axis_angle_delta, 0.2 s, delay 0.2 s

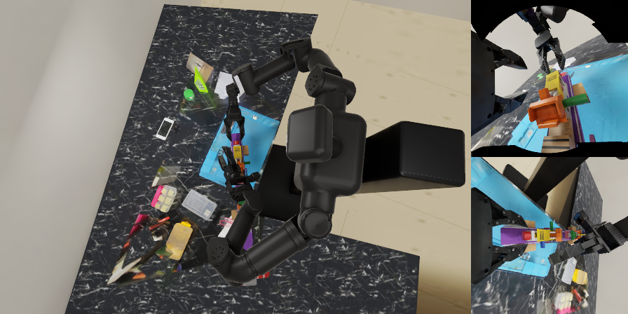R 315 -100 110, -23 67 -70, 95 30 -3, 45. L 358 -11 145, 54 -73 -42, 19 59 -79, 65. Camera 245 211 1259, 4 -19 -98, -98 -21 0

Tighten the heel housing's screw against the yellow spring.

right position: -1.2 -0.4 -0.4; rotation: 0.29 -0.96 0.01 16.8; gripper: 4.6
left position: 0.0 0.0 0.0; rotation: -0.25 -0.45 -0.86 0.1; gripper: 6.5
